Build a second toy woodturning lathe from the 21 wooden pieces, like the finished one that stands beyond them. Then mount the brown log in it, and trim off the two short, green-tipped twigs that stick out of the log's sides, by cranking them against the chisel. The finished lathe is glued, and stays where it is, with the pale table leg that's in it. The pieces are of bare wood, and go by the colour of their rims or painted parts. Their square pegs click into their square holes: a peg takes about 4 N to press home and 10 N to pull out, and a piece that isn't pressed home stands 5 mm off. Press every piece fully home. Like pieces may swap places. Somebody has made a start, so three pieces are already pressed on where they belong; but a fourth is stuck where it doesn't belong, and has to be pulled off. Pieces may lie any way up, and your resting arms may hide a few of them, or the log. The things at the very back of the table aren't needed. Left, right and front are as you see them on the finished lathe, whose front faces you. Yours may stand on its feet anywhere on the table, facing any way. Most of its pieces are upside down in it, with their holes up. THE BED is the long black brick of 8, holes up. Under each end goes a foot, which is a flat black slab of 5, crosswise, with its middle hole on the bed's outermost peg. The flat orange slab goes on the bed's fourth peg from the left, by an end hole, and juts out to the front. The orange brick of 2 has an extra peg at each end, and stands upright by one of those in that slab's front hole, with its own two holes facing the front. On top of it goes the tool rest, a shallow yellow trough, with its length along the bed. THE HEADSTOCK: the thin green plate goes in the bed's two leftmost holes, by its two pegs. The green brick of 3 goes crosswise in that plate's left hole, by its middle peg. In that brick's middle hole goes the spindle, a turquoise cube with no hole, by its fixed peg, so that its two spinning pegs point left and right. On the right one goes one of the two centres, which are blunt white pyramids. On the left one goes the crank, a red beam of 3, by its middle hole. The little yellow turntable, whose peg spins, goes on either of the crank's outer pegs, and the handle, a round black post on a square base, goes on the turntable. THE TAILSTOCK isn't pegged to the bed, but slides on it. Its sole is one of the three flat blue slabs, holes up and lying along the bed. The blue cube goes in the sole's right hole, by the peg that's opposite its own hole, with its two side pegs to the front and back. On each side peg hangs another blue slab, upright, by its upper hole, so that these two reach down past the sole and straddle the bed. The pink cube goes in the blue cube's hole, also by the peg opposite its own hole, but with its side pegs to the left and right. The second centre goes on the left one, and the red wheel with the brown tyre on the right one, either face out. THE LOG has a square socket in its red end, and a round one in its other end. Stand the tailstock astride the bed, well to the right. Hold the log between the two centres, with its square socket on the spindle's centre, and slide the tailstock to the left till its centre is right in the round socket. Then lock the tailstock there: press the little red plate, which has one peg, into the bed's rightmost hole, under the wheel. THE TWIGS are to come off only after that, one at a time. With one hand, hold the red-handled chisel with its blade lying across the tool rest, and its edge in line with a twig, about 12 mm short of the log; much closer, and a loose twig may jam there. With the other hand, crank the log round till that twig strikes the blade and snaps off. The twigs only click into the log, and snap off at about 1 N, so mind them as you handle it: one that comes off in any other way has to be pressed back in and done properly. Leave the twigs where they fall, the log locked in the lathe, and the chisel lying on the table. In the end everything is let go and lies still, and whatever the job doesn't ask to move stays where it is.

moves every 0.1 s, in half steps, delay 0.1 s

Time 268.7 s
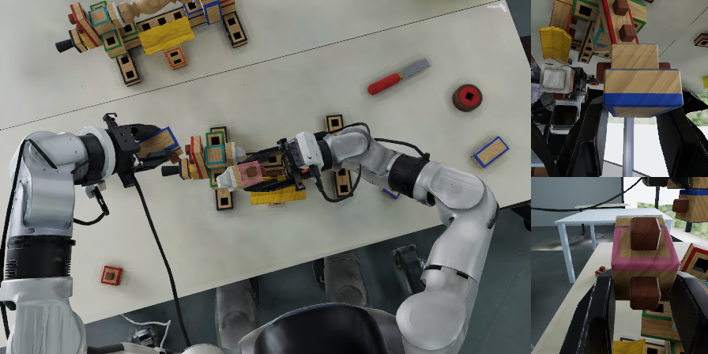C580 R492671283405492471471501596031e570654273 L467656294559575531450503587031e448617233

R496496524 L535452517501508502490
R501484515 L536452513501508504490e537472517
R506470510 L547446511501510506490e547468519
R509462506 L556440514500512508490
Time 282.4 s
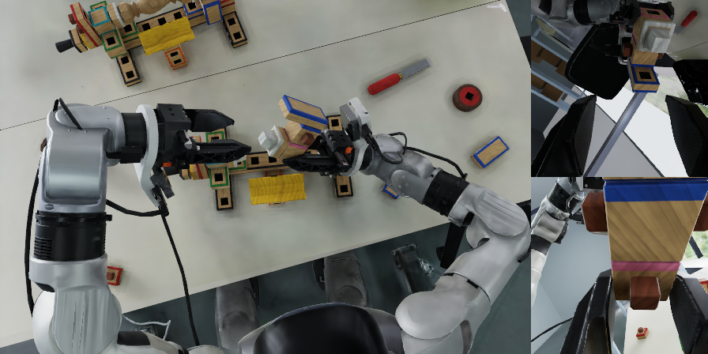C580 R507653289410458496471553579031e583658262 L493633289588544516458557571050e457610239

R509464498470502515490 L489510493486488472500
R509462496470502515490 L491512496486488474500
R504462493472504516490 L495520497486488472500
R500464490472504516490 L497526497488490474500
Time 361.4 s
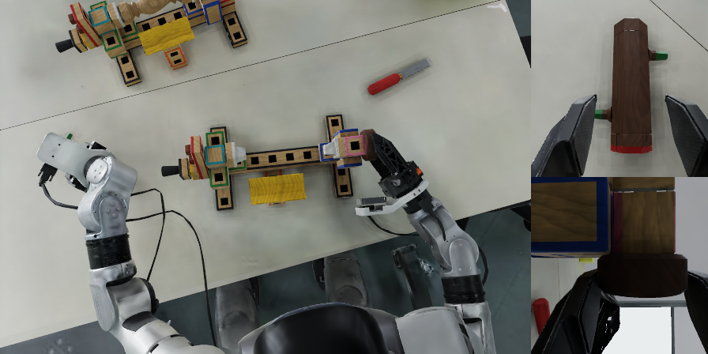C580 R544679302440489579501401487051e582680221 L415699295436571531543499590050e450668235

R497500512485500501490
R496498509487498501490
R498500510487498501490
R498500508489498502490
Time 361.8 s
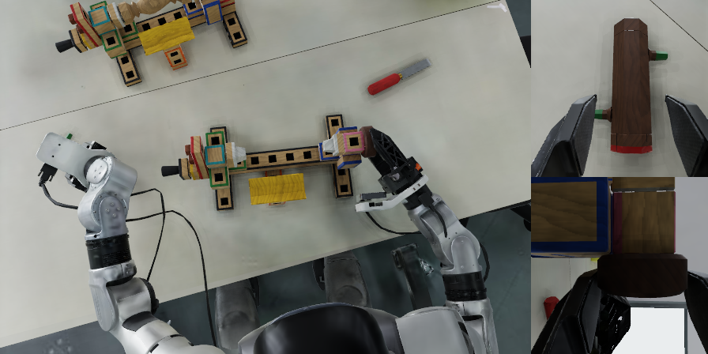C580 R544680304440497580500400496051e583680223 L415699295436571531543499590050e450668235

R497500505491500502490
R498500501
hold
R498496500
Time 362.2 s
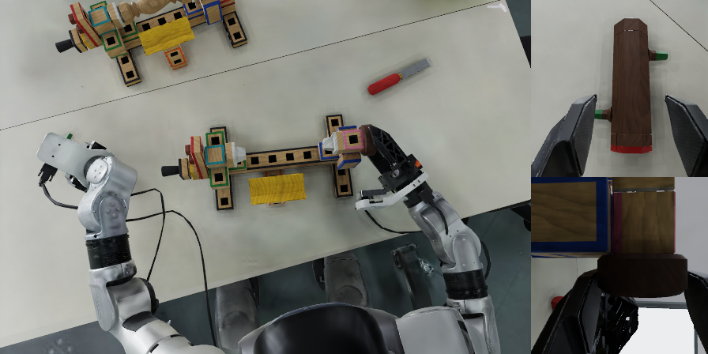C580 R544681305440500580500400500051e583680223 L415699295436571531543499590050e450668235

R500496500
R500496500
hold
hold
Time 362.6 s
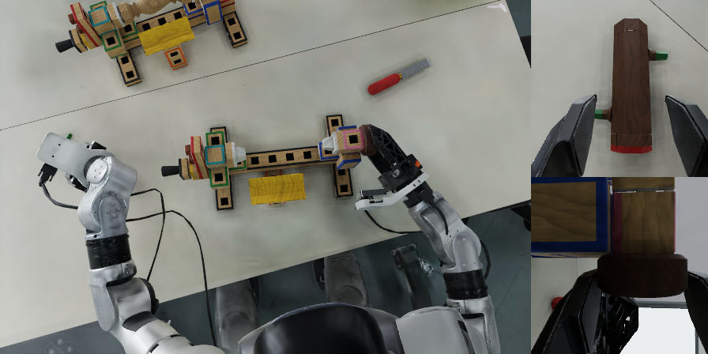C580 R544680305440500580500400500051e583680223 L415699295436571531543499590050e450668235

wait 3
R500502502
R500506502
R500510502
R500514502
R500514502
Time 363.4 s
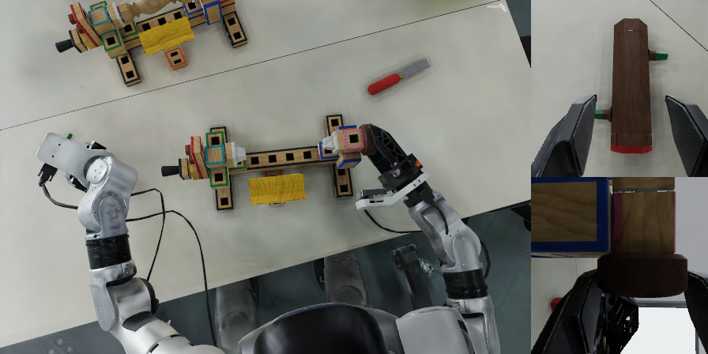C580 R544681305440499580501400500051e583680223 L415699295436571531543499590050e450668235

R500512500
R500508500
R498508500
R498506500
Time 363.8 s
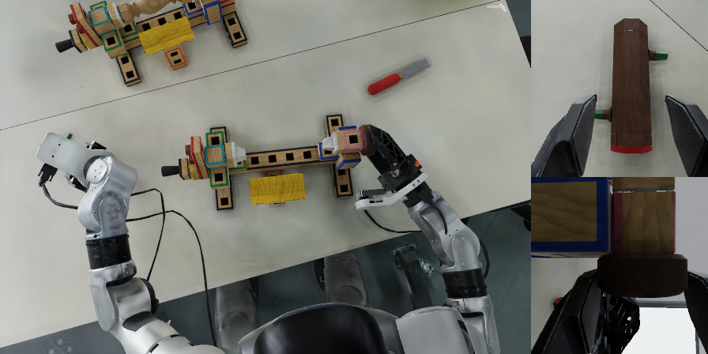C580 R544682305440499580501400500051e583680223 L415699295436571531543499590050e450668235

R500506500
R500504500
hold
hold
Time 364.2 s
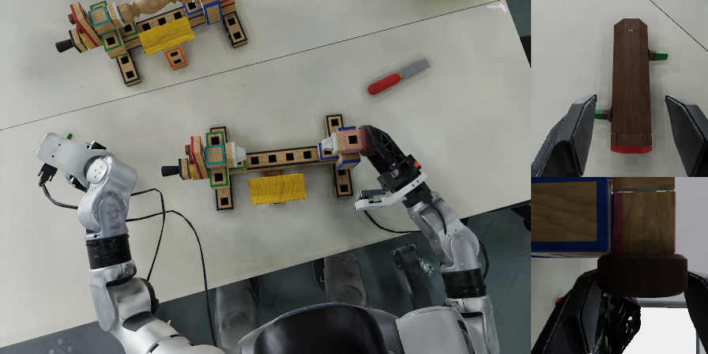C580 R544682305440500580501400500051e583680223 L415699295436571531543499590050e450668235

hold
hold
L493508502
L486514507
L480520507
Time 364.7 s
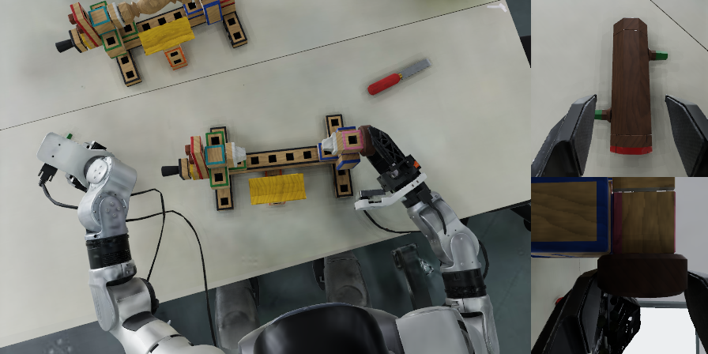C580 R544682305440500580501400500051e583680223 L414700296437571531543499590050e450668236

L479520509500502502500
L480520507
L482518508
L488510505
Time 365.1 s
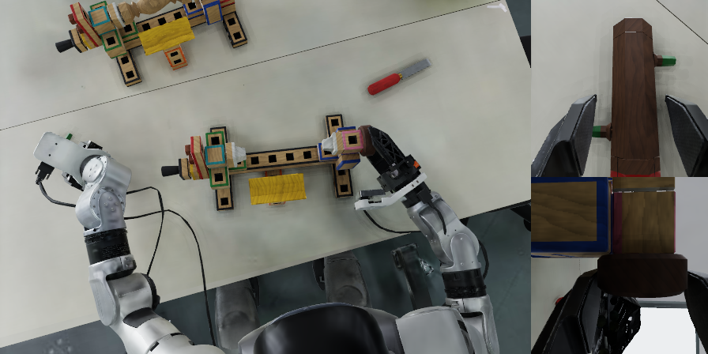C580 R544682305440500580501400500051e583680223 L411704297437571531544499590050e451667237

L488508505
L490508506
L488510505
L488510505
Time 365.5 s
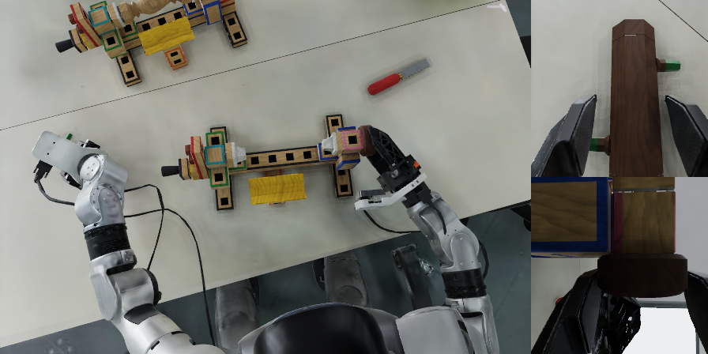C580 R544682305440500580501400500051e583680223 L409706298437571531544499590050e452666240

L488508505
L490506506
L491504504
L495502503500500502460
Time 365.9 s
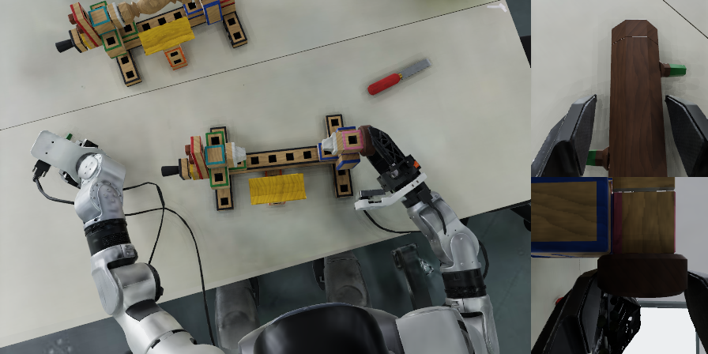C580 R544682305440500580501400500051e583680223 L408708299437571531543499590050e452665241

L498500501500500502460
L500498502500500500464
L500496502500500500467
L500496502500500502467
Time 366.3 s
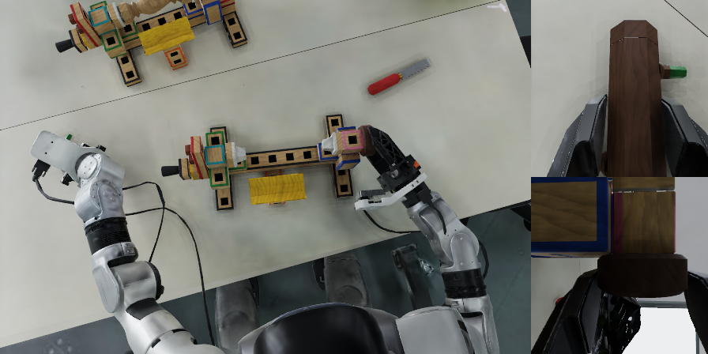C580 R544682305440500580501400500051e583680223 L407708299437571531543499590034e453665242

L500498502500500502467
hold
hold
hold
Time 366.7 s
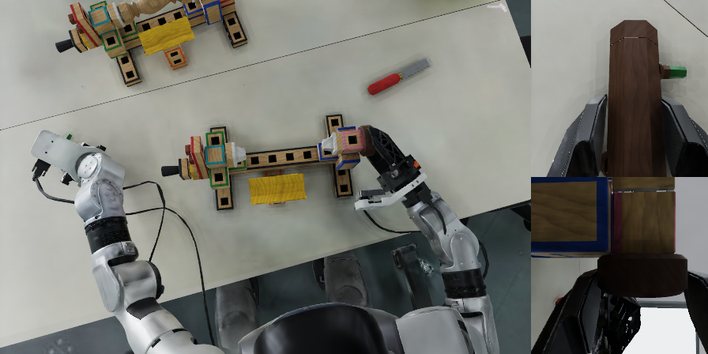C580 R544682305440500580501400500051e583680223 L408708299436571531543500590034e453664242

hold
L500490500
L500482500
L509452514500510498490
L515428522499516496490
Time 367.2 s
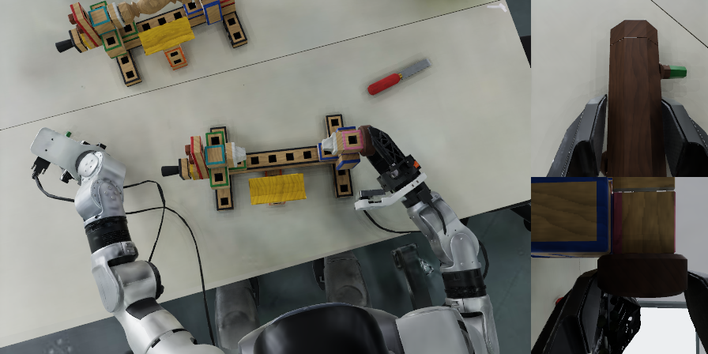C580 R544682305440500580501400500051e583680223 L408704300436570532545500589034e452663242

L535422535499530494490
L550430539500538492490
L558444534498544491490
L560450531498546491490
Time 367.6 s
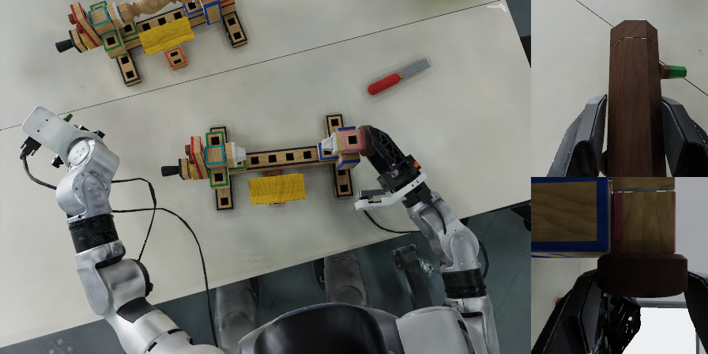C580 R544682305440500580501400500051e583680223 L414691306445572543561500579034e450658242

L564456526498546491490
L567460522498546491490
L566462518498548491490
L566464516498548491490
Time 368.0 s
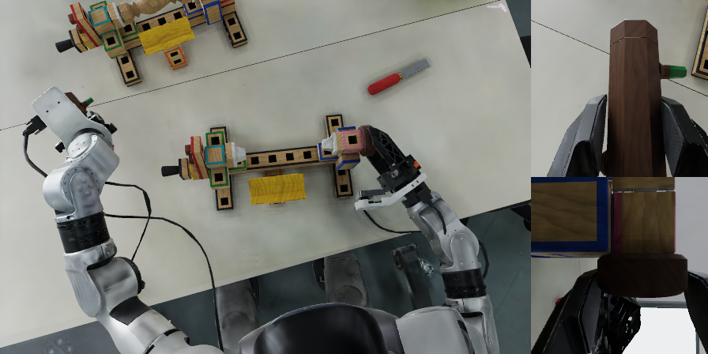C580 R544682305440500580501400500051e583680223 L425683311462574555581498559034e448654243

L567468512498546491490
L569470510498546491490
L566472508498546491490
L566474508498546491490
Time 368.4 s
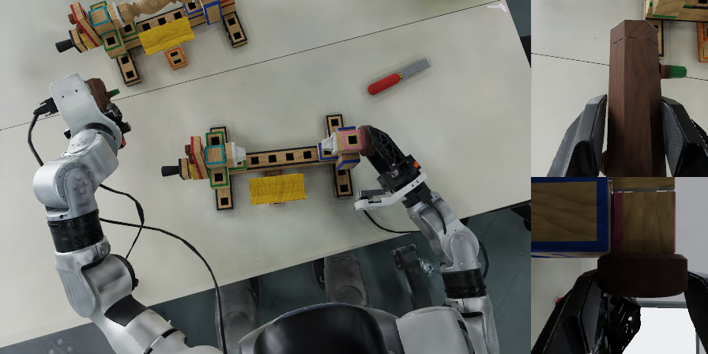C580 R544682305440500580501400500051e583680223 L437677314483576563594494534034e448649244

L563476503498544493490
L564478501498544493490
L564480499498544493490
L562480498498544493490
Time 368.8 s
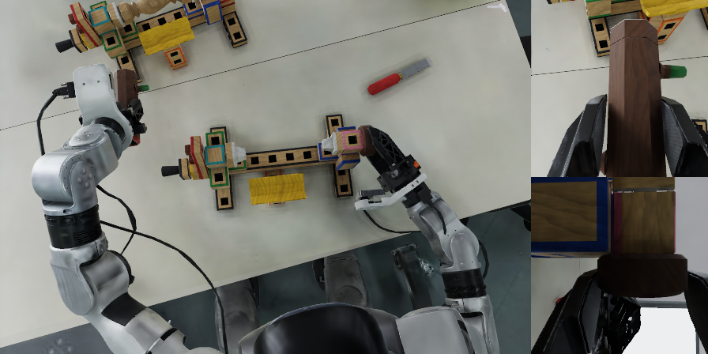C580 R544682305440500580501400500051e583680223 L448673315503576565599490506034e448644245

L563482496498544493490
L561484496498544493490
L563486495498544493490
L563484496499544494490
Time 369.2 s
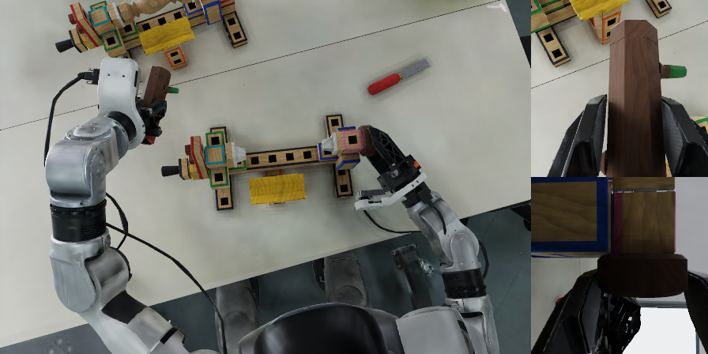C580 R544682305440500580501400500051e583680223 L460670314523577560597487479034e450639246

L565486495499544494490
L567486495499544494490
L567488494499544494490
L565488493500542492490
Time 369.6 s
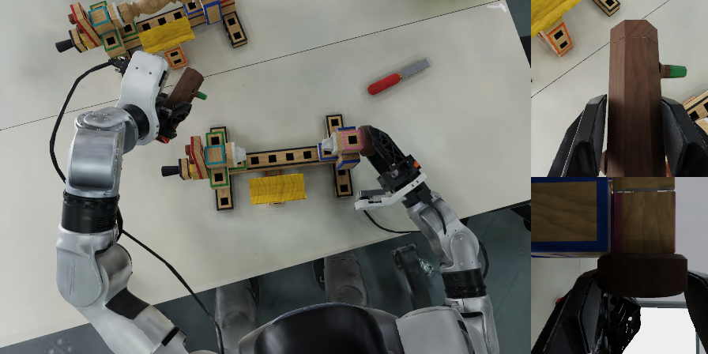C580 R544682305440500580501400500051e583680223 L472668313541576550587484453034e452636248

L560490490500540492490
L560488490500540492490
L560490490500540492490
L560490490500540492490
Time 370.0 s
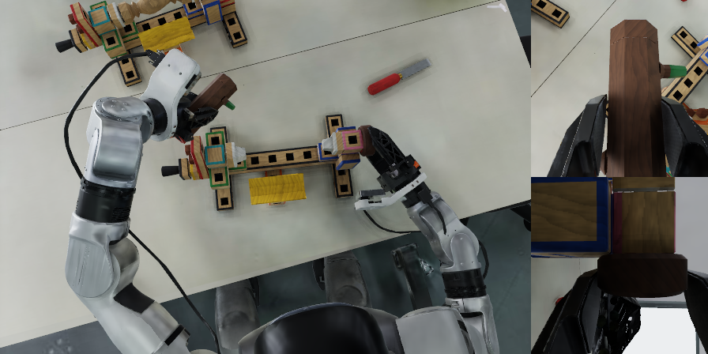C580 R544682305440500580501400500051e583680223 L483667311555575536571481433034e455635251

L559492487500538492490
L559492487500536492490
L560494483500538492490
L560496483502538492490
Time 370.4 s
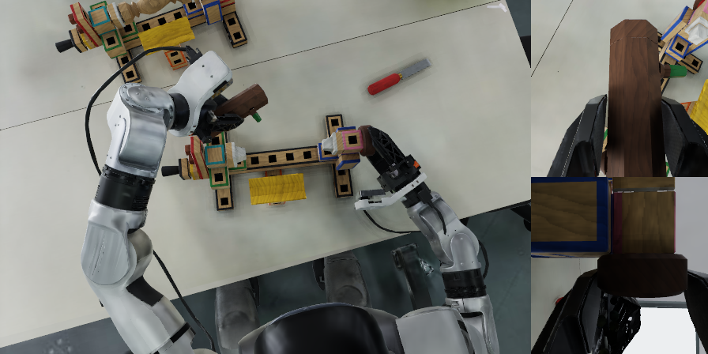C580 R544682305440500580501400500051e583680223 L492667308564574523555478419034e459635254

L560498480502538492490
L565500477500540490490
L562508472500538490490
L554510472500532492490
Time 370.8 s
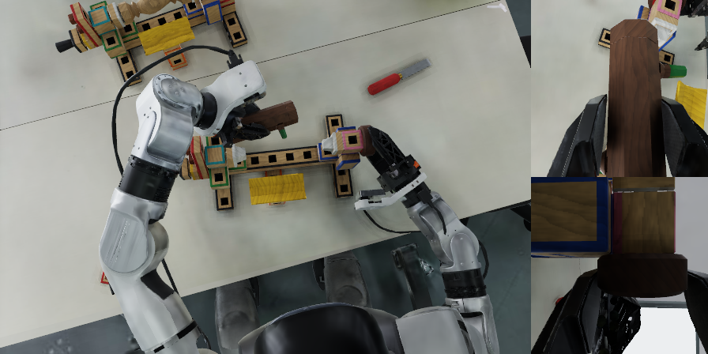C580 R544682305440500580501400500051e583680223 L505669303570571503529476407034e463637257

L543512473500526492490
L533506481499518494490
L521510489499510494490
L514514491499506496490
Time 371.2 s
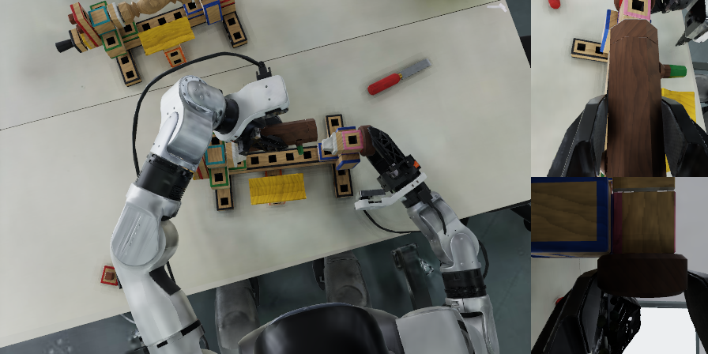C580 R544682305440500580501400500051e583680223 L511672299571570494516476404034e465639258

L514516493499504494490
L514512495
L511508496501502494490
L511506496
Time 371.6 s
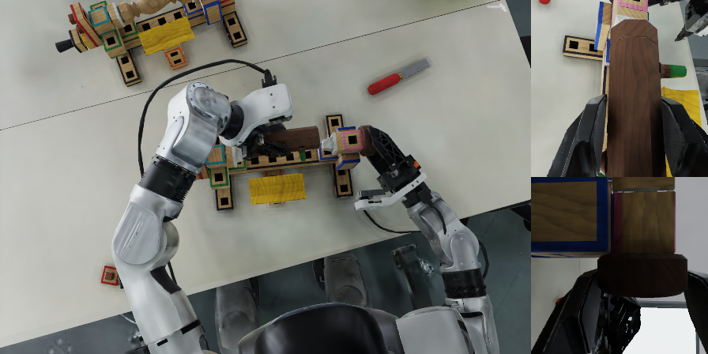C580 R544682305440500580501400500051e583680223 L512676298571570492514475404034e465641258

L511506498499502496490
L511506498e502498500
L506502499
L506496501499498494490
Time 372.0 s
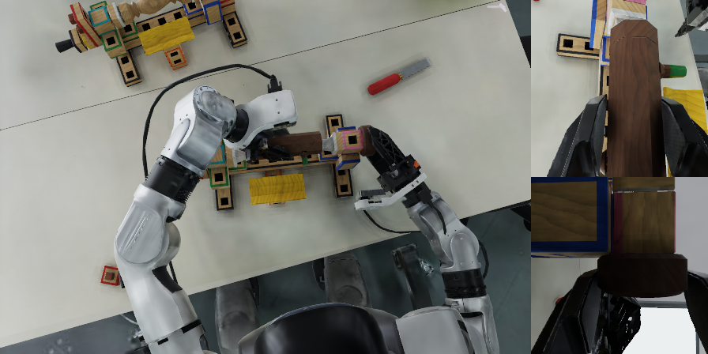C580 R544682305440500580501400500051e583680223 L513679297570571490512475404034e465642258

L505490503502498492490
L505488503502498492490
L505488503499500494490
L503488503498498493490
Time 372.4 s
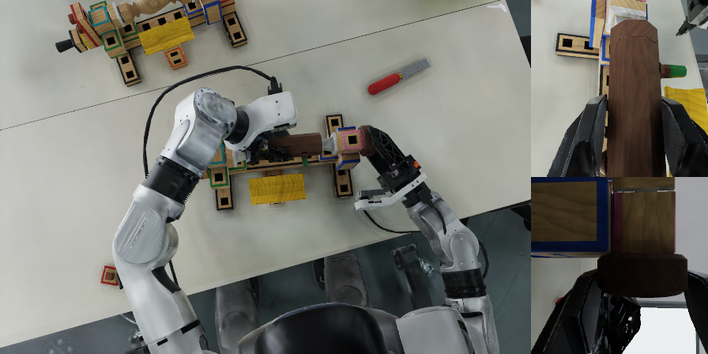C580 R544682305440500580501400500051e583680223 L513679297570571491512476404034e465642258

L503490503499498494490
L504492501
L502496500
hold
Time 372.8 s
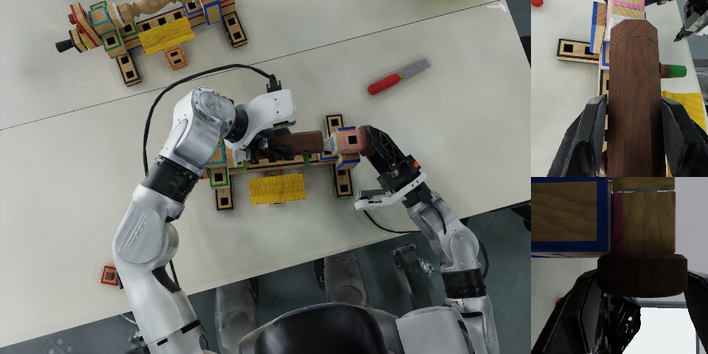C580 R544682305440500580501400500051e583680223 L513677297572569491512476404034e465642258

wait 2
L498506500
L498512500
L498520500
L500524502
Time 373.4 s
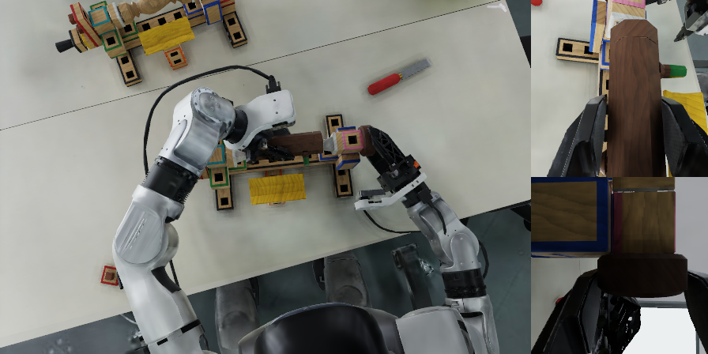C580 R544682305440500580501400500051e583680223 L513679297573568491512475404034e465642258

L500526502
L500528502
L498524500
L498520500
